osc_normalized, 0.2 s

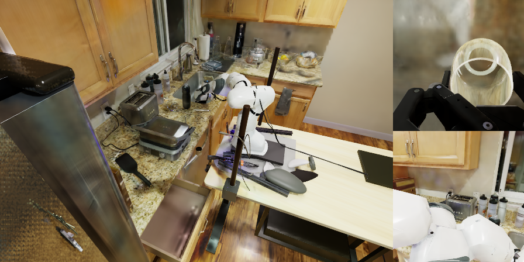R 505 -570 -144, 19 -4 -98, -98 0 -19, 74. Camera -88 961 964, 29 -71 -64, -92 -38 0

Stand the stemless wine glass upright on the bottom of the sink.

[0.003, 0.001, -0.001, 0.000, 0.000, 0.000, 0.22]
